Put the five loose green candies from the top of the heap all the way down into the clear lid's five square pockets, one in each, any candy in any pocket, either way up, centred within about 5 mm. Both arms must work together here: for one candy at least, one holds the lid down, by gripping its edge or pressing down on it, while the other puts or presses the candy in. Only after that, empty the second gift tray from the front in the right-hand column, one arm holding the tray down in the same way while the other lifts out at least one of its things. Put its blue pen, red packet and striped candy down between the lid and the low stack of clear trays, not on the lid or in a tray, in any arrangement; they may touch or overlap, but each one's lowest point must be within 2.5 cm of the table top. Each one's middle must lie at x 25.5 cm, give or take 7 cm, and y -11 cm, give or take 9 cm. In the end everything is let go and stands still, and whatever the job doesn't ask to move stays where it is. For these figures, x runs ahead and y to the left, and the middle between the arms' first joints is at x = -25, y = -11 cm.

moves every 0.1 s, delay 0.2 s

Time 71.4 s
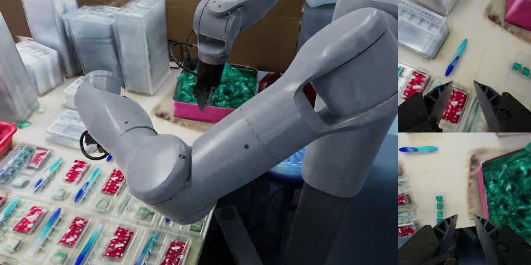C540 R509666470492600503542500591030e575577511 L456681436500594535599496511043e495606348

L510500470495481499500e494476473
L512501467495479499500e502488474
L513500469495480499500
L514500473496481498500
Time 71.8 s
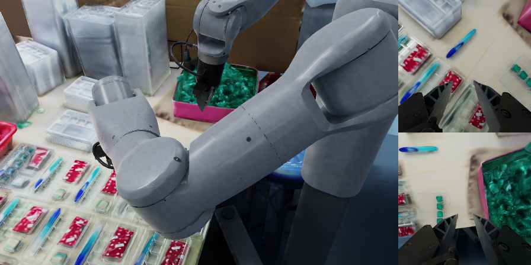C540 R509666470492600503542500591030e575577511 L461680426492595530591494541043e494600337

L513499477498481498500
L513500476498482498500e503491482
L513500475497482498500e500485484
L510499474496482500500
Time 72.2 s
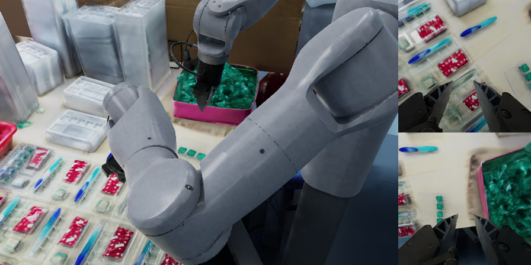C540 R509666470492600503542500591030e575577511 L466681415487597522575495566043e498601329

L510499478497483499500
L511500481498486498500
L507498485498489499500
L504499492499494500500
